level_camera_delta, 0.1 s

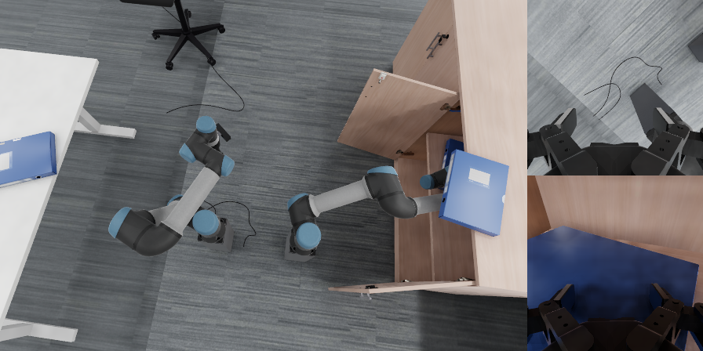R 1099 1655 560, 90 39 20, 22 0 -97, 85. L -238 1431 611, -1 100 -4, 64 -2 -76, 85. Camera 2183, 0 94 33, 100 0 0

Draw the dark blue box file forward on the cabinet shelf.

R475500498500500501500 L500500500
